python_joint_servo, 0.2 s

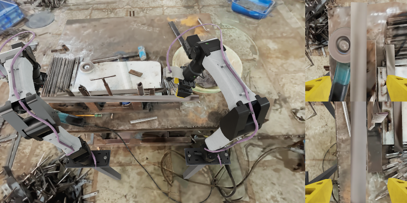R joints 18 86 92 -87 -22 -70, 242 -145 253, 1 41 -91, 100 0 1, 63. L joints 28 91 92 -77 -21 -60, 259 495 234, 3 42 -91, 100 -1 3, 64. Camera -187 -44 849, 52 1 -85, -2 -100 -3
right.servo_j([0.313, 1.501, 1.601, -1.516, -0.391, -1.223])
right.gripper.move(0.063)
left.servo_j([0.484, 1.594, 1.601, -1.339, -0.372, -1.040])
left.gripper.move(0.064)

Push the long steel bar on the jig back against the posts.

right.servo_j([0.318, 1.503, 1.617, -1.535, -0.385, -1.215])
right.gripper.move(0.064)
left.servo_j([0.488, 1.563, 1.593, -1.360, -0.357, -1.032])
